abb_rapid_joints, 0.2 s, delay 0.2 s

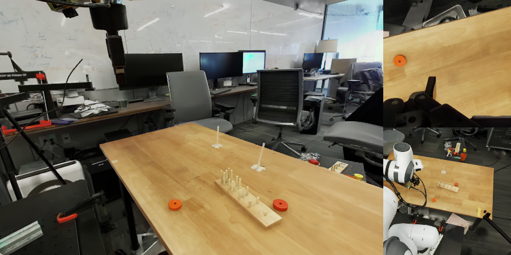R joints 10 -40 12 -155 20 121 21, 326 174 347, 5 20 -98, 18 96 20, 83. Camera 206 -346 367, 51 80 -30, 84 -55 -5
MoveAbsJ [10.0,-39.5,12.1,-154.6,19.8,121.2,20.6], vmax, fine, tool0;
g_MoveTo 82.7;

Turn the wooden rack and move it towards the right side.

MoveAbsJ [9.4,-33.5,8.4,-153.3,16.9,123.4,9.8], vmax, fine, tool0;
